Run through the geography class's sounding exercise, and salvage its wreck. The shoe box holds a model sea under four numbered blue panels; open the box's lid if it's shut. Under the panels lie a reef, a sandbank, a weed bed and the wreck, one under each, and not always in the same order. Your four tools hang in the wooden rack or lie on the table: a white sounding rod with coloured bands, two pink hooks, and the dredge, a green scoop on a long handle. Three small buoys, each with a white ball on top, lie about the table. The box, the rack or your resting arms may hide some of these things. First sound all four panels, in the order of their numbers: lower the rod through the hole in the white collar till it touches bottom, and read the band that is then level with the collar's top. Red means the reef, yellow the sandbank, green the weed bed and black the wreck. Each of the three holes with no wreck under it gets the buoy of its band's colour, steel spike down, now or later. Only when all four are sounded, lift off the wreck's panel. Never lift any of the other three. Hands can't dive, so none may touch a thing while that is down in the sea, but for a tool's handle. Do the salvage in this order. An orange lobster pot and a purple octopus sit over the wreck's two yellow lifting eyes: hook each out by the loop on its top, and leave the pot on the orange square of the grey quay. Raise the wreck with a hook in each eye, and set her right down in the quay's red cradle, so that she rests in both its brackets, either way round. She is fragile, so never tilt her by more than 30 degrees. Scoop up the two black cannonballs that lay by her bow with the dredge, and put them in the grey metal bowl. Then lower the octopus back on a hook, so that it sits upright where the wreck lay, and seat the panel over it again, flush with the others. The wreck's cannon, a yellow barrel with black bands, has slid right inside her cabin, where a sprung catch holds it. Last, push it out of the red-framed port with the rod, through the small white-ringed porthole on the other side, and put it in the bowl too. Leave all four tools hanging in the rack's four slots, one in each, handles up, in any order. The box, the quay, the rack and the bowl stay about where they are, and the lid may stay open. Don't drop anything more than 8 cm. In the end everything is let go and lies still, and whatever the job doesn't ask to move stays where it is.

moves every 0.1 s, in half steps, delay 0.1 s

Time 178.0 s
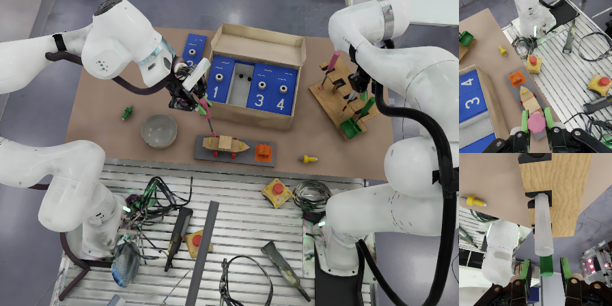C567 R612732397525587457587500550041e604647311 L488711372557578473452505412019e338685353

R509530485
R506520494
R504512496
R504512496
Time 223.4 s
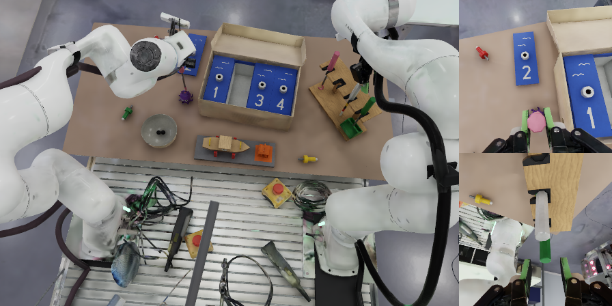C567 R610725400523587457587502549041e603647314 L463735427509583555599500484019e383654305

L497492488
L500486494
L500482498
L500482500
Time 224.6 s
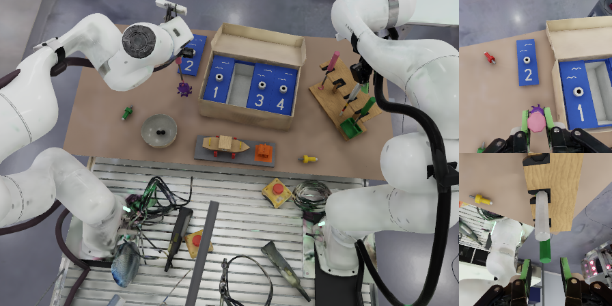C567 R610725400523587457587502549041e603647314 L463720426509583555599501484019e378656302

hold
hold
hold
hold
hold
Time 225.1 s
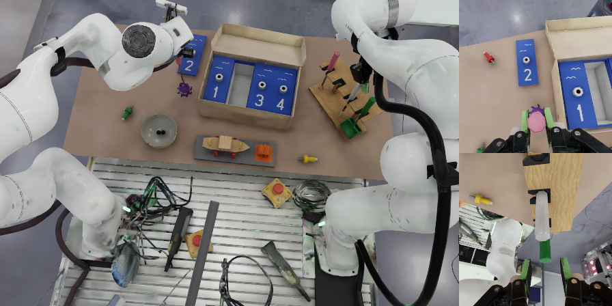C567 R610725400523587457587502549041e603647314 L463720426509583555599500484019e378656302

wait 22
L500460500
L500418500
L500392496
L500400494
L506408500
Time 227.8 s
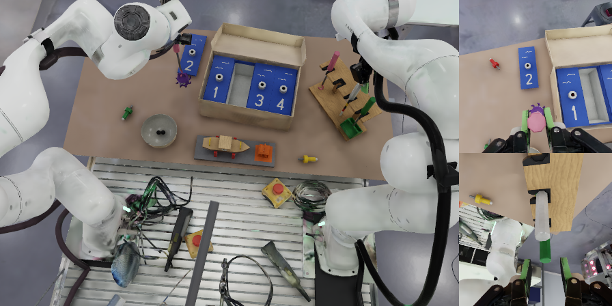C567 R610725400523587457587502549041e603647314 L463701426509583555599500484019e377656302

L510404501
L538440502
L562476503
L562500505
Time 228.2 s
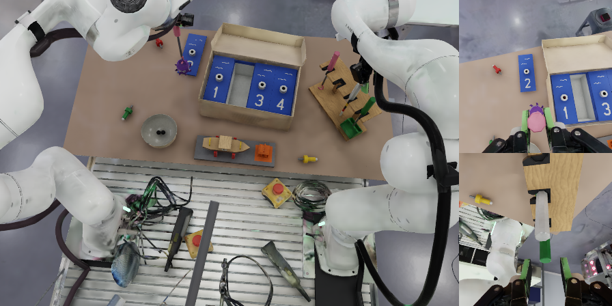C567 R610725400523587457587502549041e603647314 L470688426509583555599501483019e380654305

L558502507502498502490
L556506505
L562516505
L563516509
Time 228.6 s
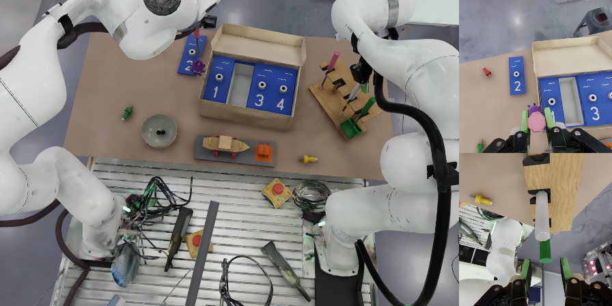C567 R610725400523587457587502549041e603647314 L483690426508583555599502484019e388652311

L561512509
L562512507
L563514509
L561512509
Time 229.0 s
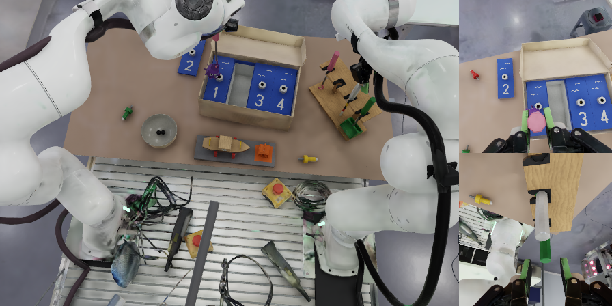C567 R610725400523587457587502549041e603647314 L496694428508583555599502484019e396651318

L556512505
L534506506
L524502505
L524502503
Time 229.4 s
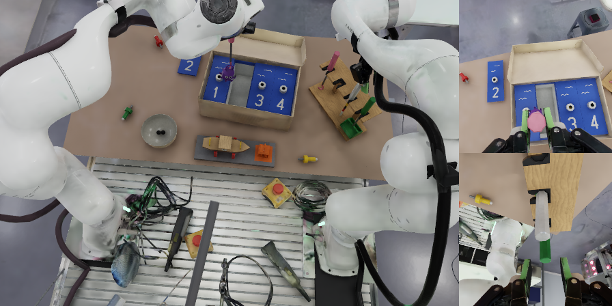C567 R610725400523587457587502549041e603647314 L505696428508583555599501484019e402650324

L530506502
L524506505
L516500503
L514500501
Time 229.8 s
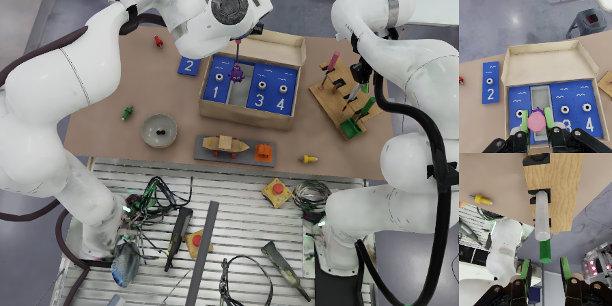C567 R610725400523587457587502549041e603647314 L510697429508583555599501484019e405651326

L514502501
L512502501
L512500501
L510500501
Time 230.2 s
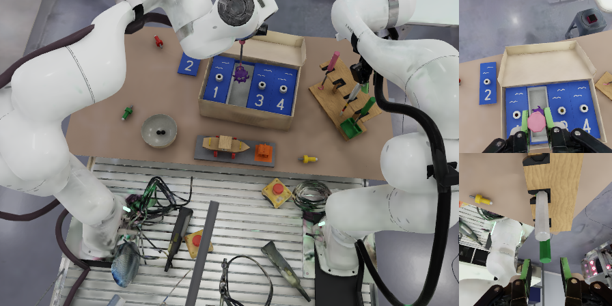C567 R610725400523587457587502549041e603647314 L513698429508583555599501484019e406651328

L506500502
hold
hold
hold
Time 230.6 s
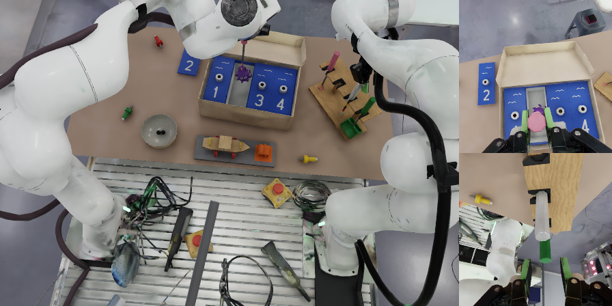C567 R610725400523587457587502549041e603647314 L514698429508583555599502484019e407651328

hold
hold
hold
hold
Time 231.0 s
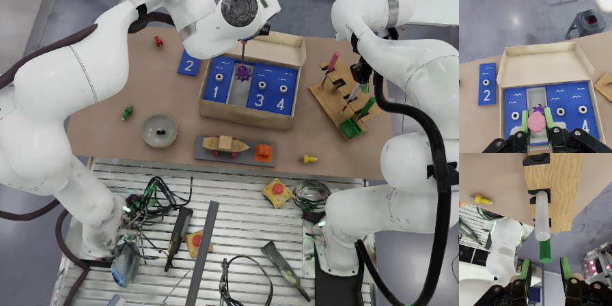C567 R610725400523587457587502549041e603647314 L514698429507583556599502484019e407651328

hold
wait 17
L500516500
L498532500500498500490
L498546500
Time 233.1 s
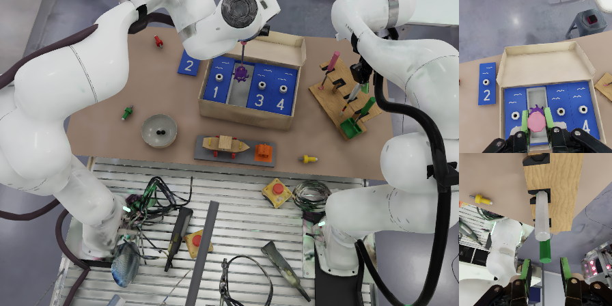C567 R610725400523587457587502549041e603647314 L513701429507583555599502485019e407651328

L500546500
L500546500
L500548502
L502548504
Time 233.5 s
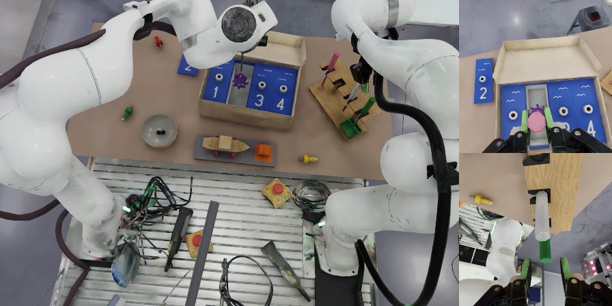C567 R610725400523587457587502549041e603647314 L513711428507583556599502485019e407651329

L502546504
L502546502
L500546502
L500548502
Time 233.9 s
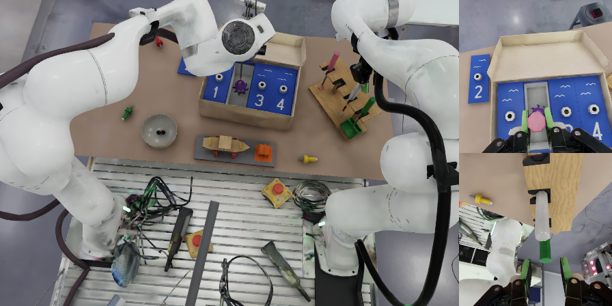C567 R610725400523587457587502549041e603647314 L513720428507583556599502485019e408651330

L500542502
L500526502
L502520502
L502520504
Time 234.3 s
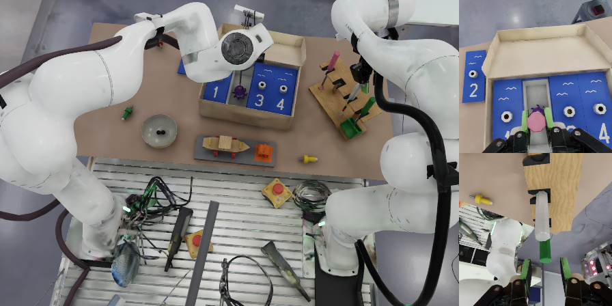C567 R610725400523587457587502549041e603647314 L513727428507583556599502485019e409651331

L502520502
L500516502
L500512502
L500512502
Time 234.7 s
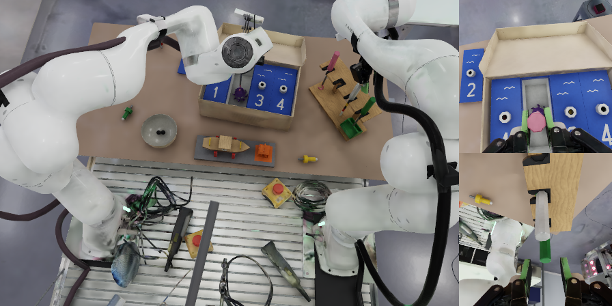C567 R610725400523587457587502549041e603647314 L513731428507583556599502485019e409652332

L500512504
L500512504
L500514502
L502508502
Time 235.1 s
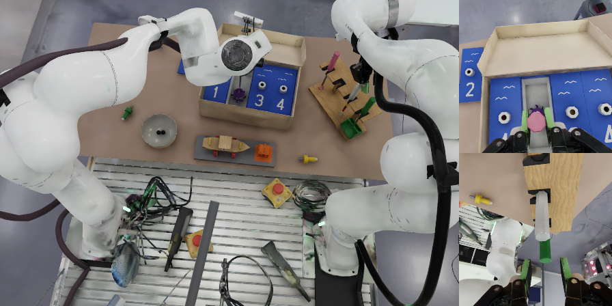C567 R610725400523587457587502549041e603647314 L513733429507583556599502485019e410652332

hold
hold
hold
L503500510
L503500516
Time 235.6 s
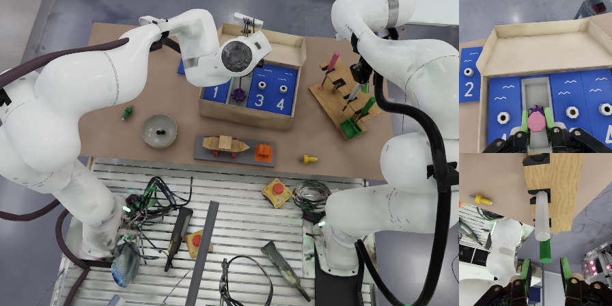C567 R610725400523587457587502549041e603647314 L513733429507583556599502485019e410652333

L505500520
L505500520
L505500520
L503502520
